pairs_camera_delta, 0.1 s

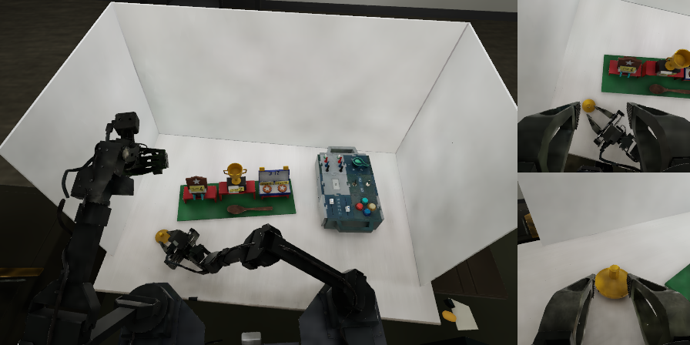R -346 244 1070, -83 -27 49, 52 -70 49, 37. L -299 -10 768, -8 14 99, 99 -11 10, 50. Camera 1059, 1 -57 -82

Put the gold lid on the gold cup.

R: position x=-8 y=-6 z=+12 rotation rx=+0.2 ry=+0.3 rz=+0.3 grip=+1 | L: position x=+0 y=+0 z=+0 rotation rx=+0.0 ry=+0.1 rz=+0.1 grip=-1
